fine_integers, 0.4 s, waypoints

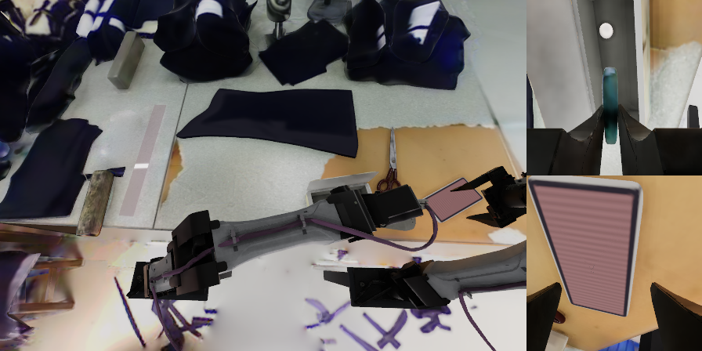R 228 -553 34, 25 6 -97, -86 -45 -25, 86. L 196 -175 120, 38 -38 -85, -92 -4 -39, 12. Camera 41 7 695, 38 6 -92, 2 -100 -6
22796,-55293,3369,-25113,15402,-2824,8632,19606,-17522,12004,-20810,21696,-8698,1242

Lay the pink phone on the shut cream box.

22869,-55228,3312,-25118,15243,-2884,8684,20317,-16637,9451,-20645,21441,-8058,0
